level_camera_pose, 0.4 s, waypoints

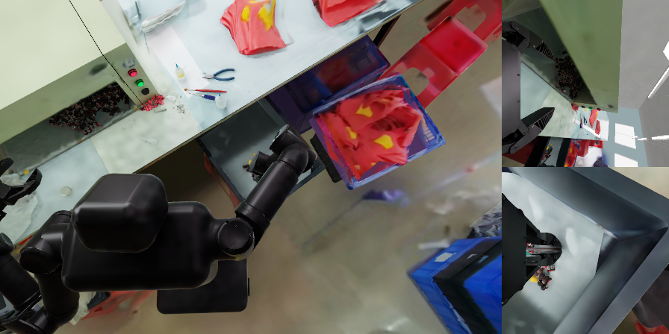R 60 1386 262, 1 100 0, -94 1 34, 7. L -717 921 242, 32 29 90, 94 1 -34, 94. Camera 1117, 0 97 24, 100 0 0
R515846316501600500406501534007 L321730310532529590594501466094

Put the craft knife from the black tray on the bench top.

R514835312500600500406501534000
